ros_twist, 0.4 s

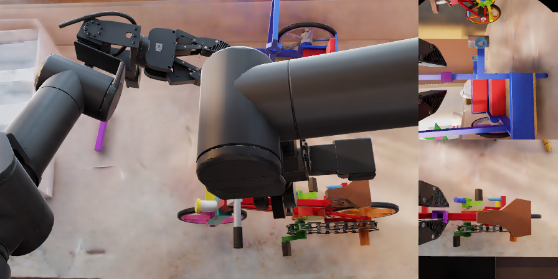R 303 -78 185, 0 -21 -98, -100 -4 0, 18. L 549 7 178, -6 -96 -26, 100 -7 2, 38. Camera 159 0 909, 32 6 -94, 2 -100 -6

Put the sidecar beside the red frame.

right_twist: {linear: {x: 0.000, y: -0.001, z: 0.001}, angular: {x: -0.01, y: 0.00, z: 0.00}}
right_gripper: {position: 0.000}
left_twist: {linear: {x: 0.000, y: 0.000, z: 0.000}, angular: {x: 0.00, y: 0.00, z: 0.00}}
left_gripper: {position: 0.038}
